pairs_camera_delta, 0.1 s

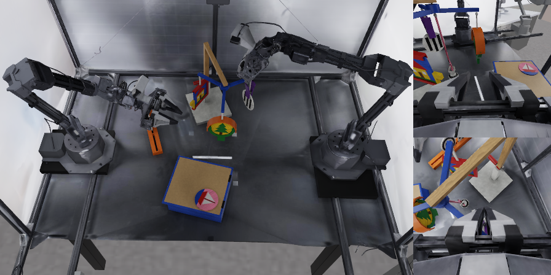R 111 -220 1264, -47 29 83, 41 -76 50, 0. L -100 -70 1260, 94 34 2, -28 79 -55, 36. Camera 1206, 0 -57 -82

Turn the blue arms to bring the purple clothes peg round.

R: position x=+3 y=+9 z=-8 rotation rx=-0.6 ry=-1.3 rz=-0.3 | L: position x=+0 y=+3 z=+7 rotation rx=+0.2 ry=-1.1 rz=+0.5 grip=+1
